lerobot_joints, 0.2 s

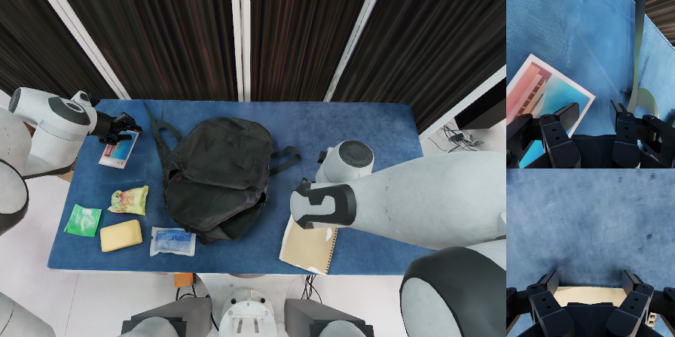R joints 10 15 -4 -152 4 166 -26, 414 -213 13, 0 0 -100, -28 -96 0, 75. L joints 32 40 -12 -107 -38 141 -18, 623 403 23, 23 -45 -86, 39 -77 51, 40. Camera 181 -2 840, 37 0 -93, 1 -100 1
{"right_j1.pos": 10.1, "right_j2.pos": 14.6, "right_j3.pos": -3.8, "right_j4.pos": -152.0, "right_j5.pos": 3.6, "right_j6.pos": 166.4, "right_j7.pos": -26.1, "right_grip.pos": 88, "left_j1.pos": 32.1, "left_j2.pos": 39.6, "left_j3.pos": -11.9, "left_j4.pos": -106.6, "left_j5.pos": -37.9, "left_j6.pos": 141.4, "left_j7.pos": -18.2, "left_grip.pos": 47}

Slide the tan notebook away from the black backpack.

{"right_j1.pos": 10.3, "right_j2.pos": 11.8, "right_j3.pos": -2.5, "right_j4.pos": -157.1, "right_j5.pos": 1.8, "right_j6.pos": 168.6, "right_j7.pos": -29.4, "right_grip.pos": 88, "left_j1.pos": 33.9, "left_j2.pos": 38.5, "left_j3.pos": -11.8, "left_j4.pos": -108.4, "left_j5.pos": -38.4, "left_j6.pos": 141.4, "left_j7.pos": -16.0, "left_grip.pos": 47}
